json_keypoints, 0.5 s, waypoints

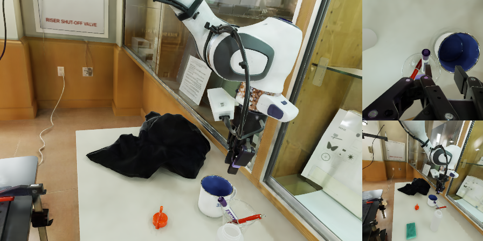R 656 -67 205, -7 7 -99, 40 91 4, 37. Camera 284 -464 545, 43 81 -41, 90 -42 12
{"arm": {"points": [664.1, -76.1, 324.9, 644.0, -93.4, 204.4, 667.0, -41.4, 206.6]}}

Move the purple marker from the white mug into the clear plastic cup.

{"arm": {"points": [661.6, -78.0, 323.9, 638.6, -98.4, 204.5, 661.6, -46.4, 204.7]}}
